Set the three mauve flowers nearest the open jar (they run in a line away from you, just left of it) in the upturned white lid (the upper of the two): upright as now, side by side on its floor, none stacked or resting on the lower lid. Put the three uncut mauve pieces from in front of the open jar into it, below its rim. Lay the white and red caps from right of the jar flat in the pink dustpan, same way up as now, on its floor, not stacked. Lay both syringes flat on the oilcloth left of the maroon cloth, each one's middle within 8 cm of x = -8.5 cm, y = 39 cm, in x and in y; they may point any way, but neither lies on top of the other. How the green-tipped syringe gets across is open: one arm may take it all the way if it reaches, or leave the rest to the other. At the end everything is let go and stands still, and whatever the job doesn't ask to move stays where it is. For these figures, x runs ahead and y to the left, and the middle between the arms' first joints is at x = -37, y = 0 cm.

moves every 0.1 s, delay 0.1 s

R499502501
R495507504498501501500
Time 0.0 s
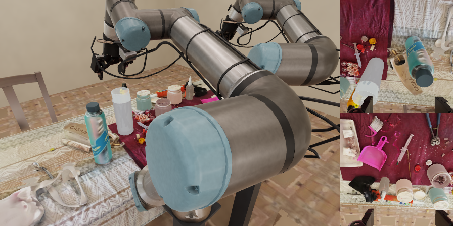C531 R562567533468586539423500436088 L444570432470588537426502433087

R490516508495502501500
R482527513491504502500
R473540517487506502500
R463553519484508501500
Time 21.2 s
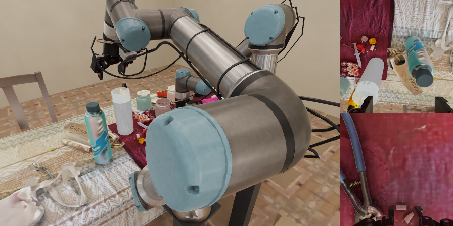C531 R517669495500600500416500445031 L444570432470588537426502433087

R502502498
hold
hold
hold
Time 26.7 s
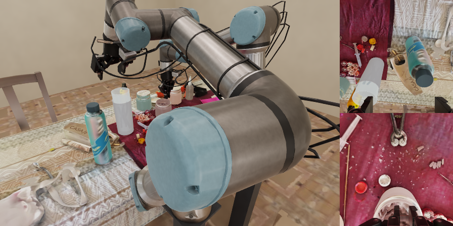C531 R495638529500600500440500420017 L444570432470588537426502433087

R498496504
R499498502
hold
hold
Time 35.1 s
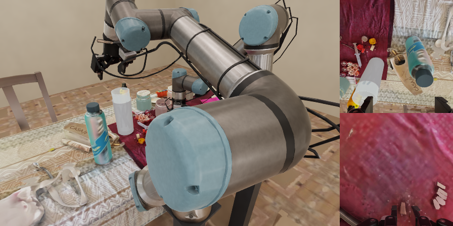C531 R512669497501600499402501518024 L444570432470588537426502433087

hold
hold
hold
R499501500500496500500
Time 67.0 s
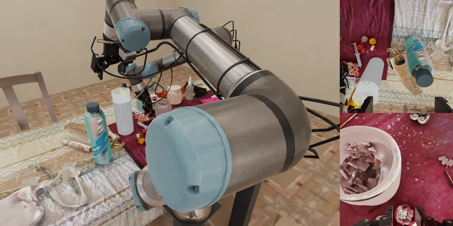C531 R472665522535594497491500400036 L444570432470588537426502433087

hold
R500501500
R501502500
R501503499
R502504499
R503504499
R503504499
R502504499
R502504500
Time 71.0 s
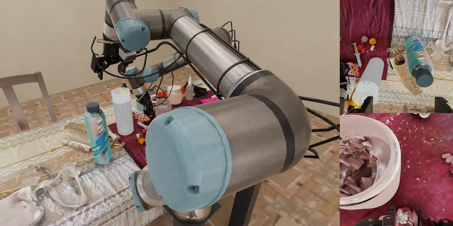C531 R474669522535594497491500400029 L444570432470588537426502433087

R500499500500500500472
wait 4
R500485500
R500470500
R499450500
R499434500
R500424502
R501419503
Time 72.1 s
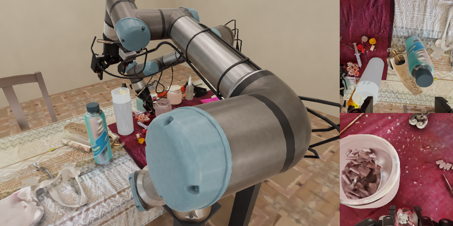C531 R473659522535594497491500400029 L444570432470588537426502433087

R505421513500495500490
R509425522500490500490
R512436533500485500490
R515447540500482500490
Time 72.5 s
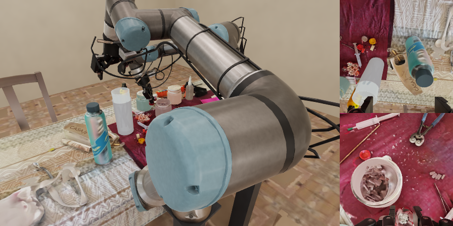C531 R474641524535594498495500400029 L444570432470588537426502433087

R512463533500485500490
R509477524500490500490
R505487514500494500490
R503493507500497500490
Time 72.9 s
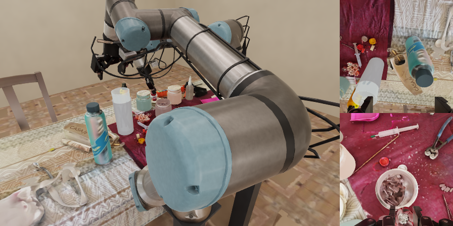C531 R477630532535594502508499400029 L444570432470588537426502433087

R502497504
R501498502
hold
hold
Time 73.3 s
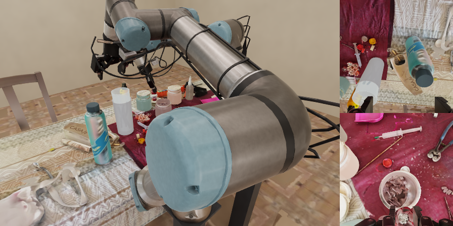C531 R478630533535594502509499400029 L444570432470588537426502433087

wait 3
R498508514
R496529550
R497557595
R498555589
R506574616
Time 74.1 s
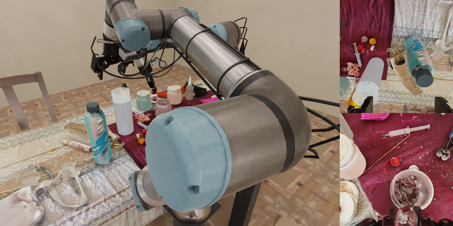C531 R477636547534594503509500400029 L444570432470588537426502433087

R507558588
R514567599
R516561587
R513548565
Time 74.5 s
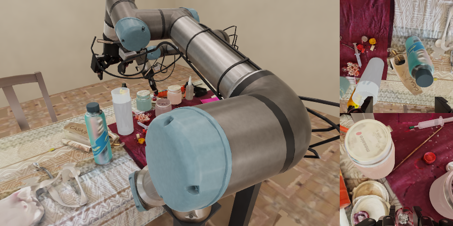C531 R479651570534594503509500400029 L444570432470588537426502433087

R510533543
R506520524
R503511512
R501507505
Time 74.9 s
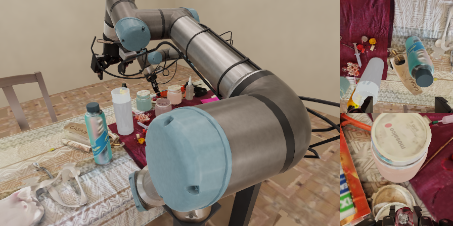C531 R481658580535594503509500400029 L444570432470588537426502433087

R500504502
R500502500
hold
R500499498
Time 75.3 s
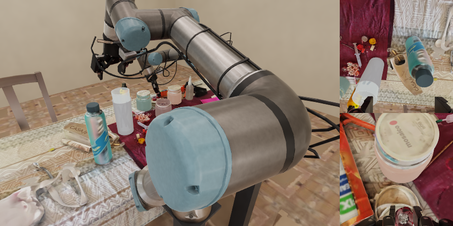C531 R482660581535594503509499400029 L444570432470588537426502433087

R500498498
R500498498
R500499498
R500498498
R499498499
R499498500
hold
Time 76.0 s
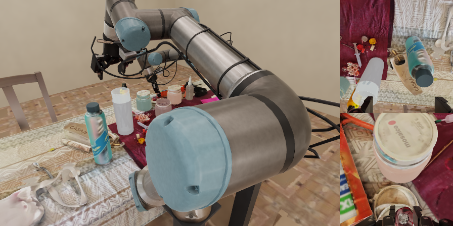C531 R482660581535594502509499400029 L444570432470588537426502433087

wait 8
R501503499
R501504499
R501504499
R501505500
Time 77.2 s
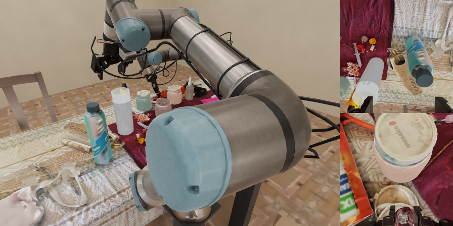C531 R481659581535594503509499400029 L444570432470588537426502433087

R500505500
R500505500
R500506500
R500505500
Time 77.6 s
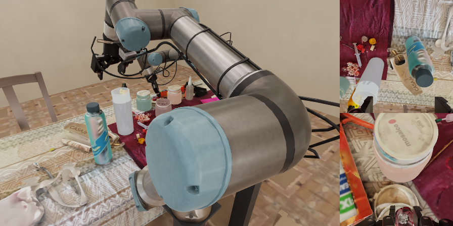C531 R481660581535594503509499400029 L444570432470588537426502433087

R500505500
R500505500
R500505499
R500505499
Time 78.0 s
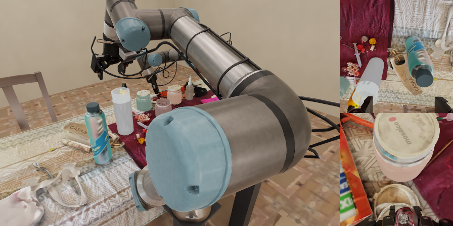C531 R481661581535594503509499400029 L444570432470588537426502433087

R500506499
R500506500
R500506500
R500505500
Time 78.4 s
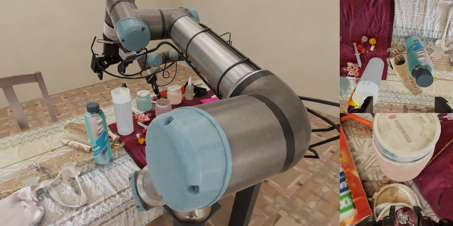C531 R481662581535594503509499400029 L444570432470588537426502433087

R500505499
R500505499
R500505499
R500505499
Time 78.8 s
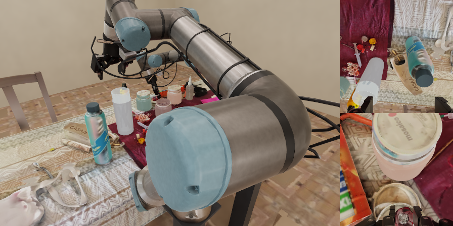C531 R481663581535594503509499400029 L444570432470588537426502433087

R500505499
R499505499
R499505500
R499505499
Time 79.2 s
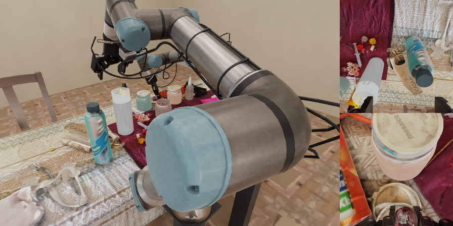C531 R481664581535594503509499400029 L444570432470588537426502433087

R499505500
R499505500
R500505499
R500505499
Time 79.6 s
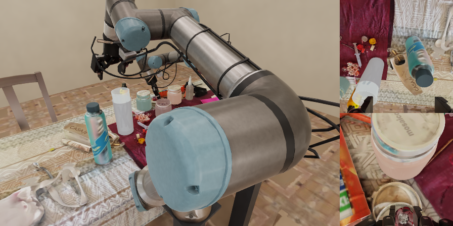C531 R481665581535594502509499400029 L444570432470588537426502433087

R500505499
R500505499
R500504499
R500503499
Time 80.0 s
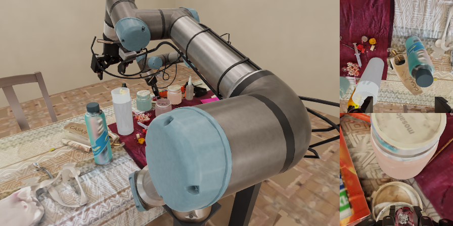C531 R481666581535594503509499400029 L444570432470588537426502433087

R500502499
hold
hold
hold
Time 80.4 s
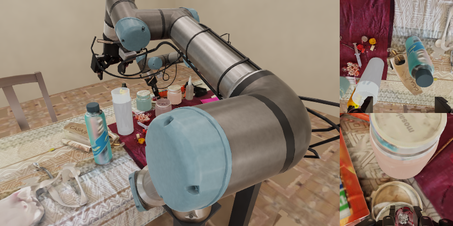C531 R481666581535594503509499400029 L444570432470588537426502433087

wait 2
R500500500500500500514
R500500501500500500510
R500500501500500500510
R500500500500500500510
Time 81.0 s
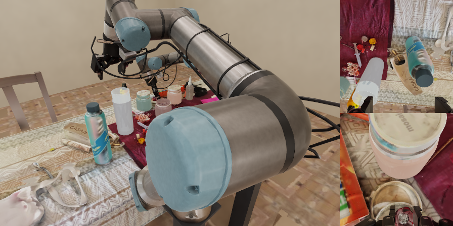C531 R481666581535594502509499400029 L444570432470588537426502433087

R500500500500500500509
R500499501
hold
hold
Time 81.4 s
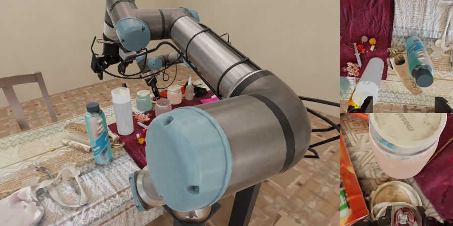C531 R481666581535594502509499400039 L444570432470588537426502433087

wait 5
R500484498
R499467496
R496453480
R492441466
R488441449
R486442437
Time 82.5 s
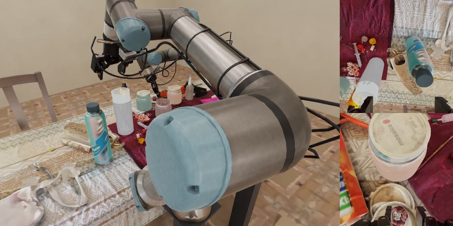C531 R480655576535594502509499400039 L444570432470588537426502433087

R485446429
R488459443
R488460441
R489462444
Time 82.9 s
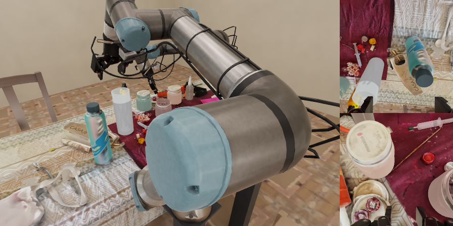C531 R477645563535594502509499400039 L444570432470588537426502433087

R489462443
R491470455
R494479469
R497487482
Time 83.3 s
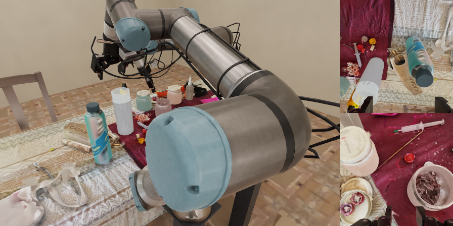C531 R474637550535594502509499400039 L444570432470588537426502433087

R498493490
R499496495
R499497497
hold
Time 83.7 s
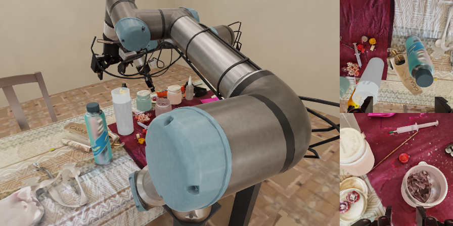C531 R474635547535594502509499400039 L444570432470588537426502433087

hold
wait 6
R499505500500499501500
R495517496498494504500
R489533490495488508500
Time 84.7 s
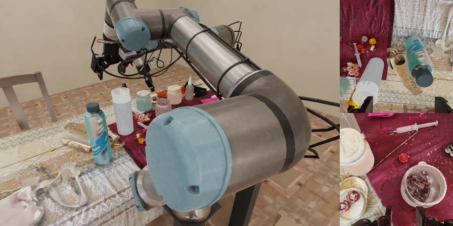C531 R473634547534594503509499400039 L444570432470588537426502433087

R485549482493481513500
R481561475492475517500
R481568468491470520500
R482569463492467522500
